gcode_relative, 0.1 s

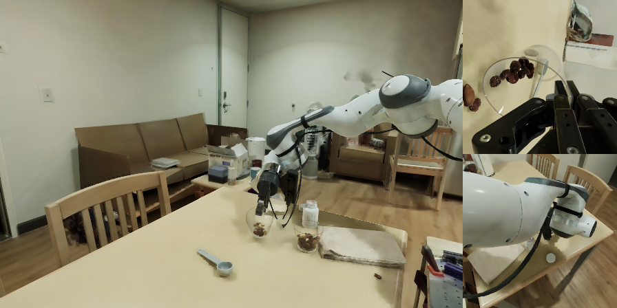R 591 34 89, -24 92 -30, -16 26 95, 7. Camera 226 758 471, 53 -81 -24, -84 -55 0

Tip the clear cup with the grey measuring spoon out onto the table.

G91 G1 X-1.8 Y3.0 Z1.0 A-1.6 B-0.8 C0.0 S6.2
